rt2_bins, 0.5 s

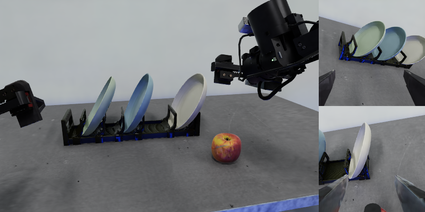R 308 -204 201, 92 -3 -40, -9 -98 -15, 63. L 221 234 179, 90 -39 -18, -30 -88 38, 90. Camera -213 88 314, 93 -21 -29, -22 -98 0

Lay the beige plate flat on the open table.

0 197 155 117 53 168 50 160 128 128 128 128 128 128 0
